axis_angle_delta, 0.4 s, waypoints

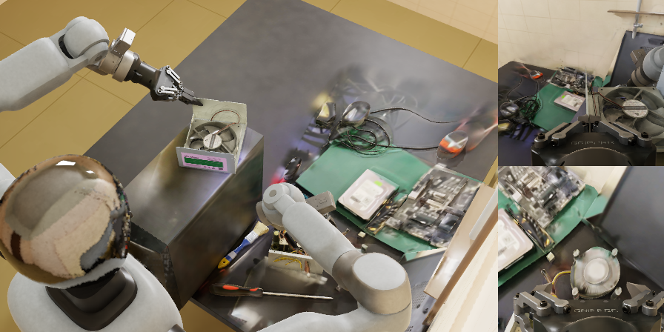R 563 -142 116, 43 -36 -83, -66 -75 -1, 102. L 495 272 415, 45 -73 -51, -85 -52 -2, 2. Camera -145 -450 1473, 44 39 -81, 66 -75 0

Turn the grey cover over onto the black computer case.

right position: -0.4 0.0 -0.2; rotation: -0.70 0.71 0.09 0.7
left position: 0.1 0.0 -0.7; rotation: -0.76 0.17 0.63 0.5; gripper: 0.0
